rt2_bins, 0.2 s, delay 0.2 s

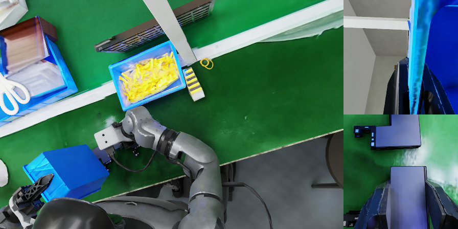R 177 142 15, -31 58 -76, 88 47 -1, 35. L 91 212 237, 70 -72 2, 0 -3 -100, 3. Camera 177 -206 854, 9 22 -97, 3 -97 -22

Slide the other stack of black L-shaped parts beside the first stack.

0 125 133 127 128 128 128 165 128 128 128 127 129 127 255
